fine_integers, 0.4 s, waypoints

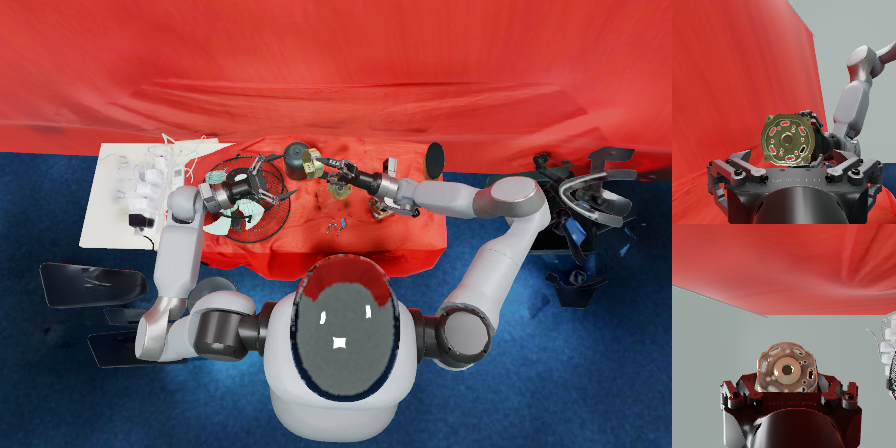R 449 92 288, 11 93 34, 3 34 -94, 77. L 426 147 287, 37 -93 5, -91 -38 -16, 102. Camera -33 10 1287, 30 1 -95, 5 -100 0
44920,9191,28801,-12195,757,-974,7750,42641,14701,28650,13919,-11158,16299,10180

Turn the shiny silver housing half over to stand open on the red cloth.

44583,10046,28771,-12203,758,-980,5030,42721,14660,28529,13875,-11210,16289,10180
